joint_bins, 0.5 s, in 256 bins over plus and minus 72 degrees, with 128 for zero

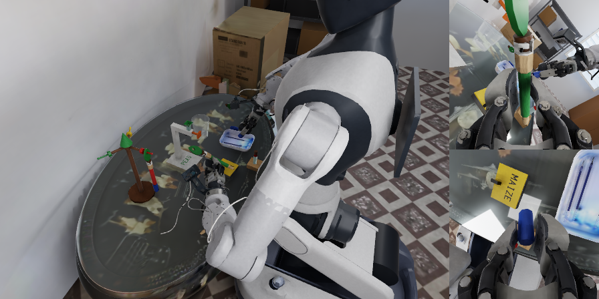R joints -32 -10 -6 -125 5 21 26, 327 -186 149, 36 45 -82, 32 -88 -34, 20. L joints 75 -50 -15 -82 20 -36 36, 346 50 180, 56 -82 15, -60 -27 75, 14. Camera -47 700 958, 34 -64 -69, -89 -47 0

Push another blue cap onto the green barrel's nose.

113 123 127 118 106 131 101 0 129 129 129 125 99 123 117 0
